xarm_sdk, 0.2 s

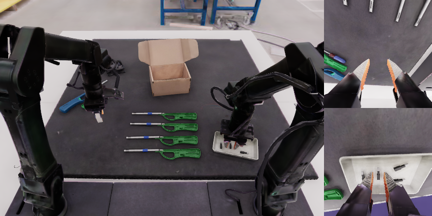R 228 -252 16, -1 0 -100, -27 -96 1, 23. L 313 216 90, -6 1 -100, -99 -16 6, 40. Camera -220 -7 623, 73 0 -69, 0 -100 -1
right.set_servo_cartesian([228.0, -252.2, 16.2, 179.7, 0.5, -15.7])
right.set_gripper_position(221)
left.set_servo_cartesian([312.6, 216.2, 89.6, 176.8, 1.2, -81.1])
left.set_gripper_position(375)

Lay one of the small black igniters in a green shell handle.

right.set_gripper_position(220)
left.set_servo_cartesian([310.8, 222.8, 98.6, 179.2, 0.0, -80.1])
left.set_gripper_position(378)
